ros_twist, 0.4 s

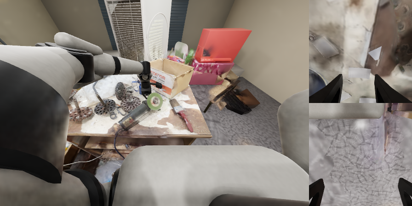R 121 -261 -209, -1 0 -100, 100 0 -1, 89. L 550 115 30, 0 -1 -100, -99 -11 0, 38. Base. Camera 64 59 459, 70 0 -72, 0 -100 0

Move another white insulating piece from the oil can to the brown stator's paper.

right_twist: {linear: {x: 0.000, y: 0.000, z: 0.000}, angular: {x: 0.00, y: 0.00, z: 0.00}}
right_gripper: {position: 0.089}
left_twist: {linear: {x: 0.005, y: 0.002, z: 0.004}, angular: {x: 0.01, y: -0.01, z: 0.01}}
left_gripper: {position: 0.039}
cmd_vel: {linear: {x: 0.000, y: 0.000}, angular: {z: 0.000}}
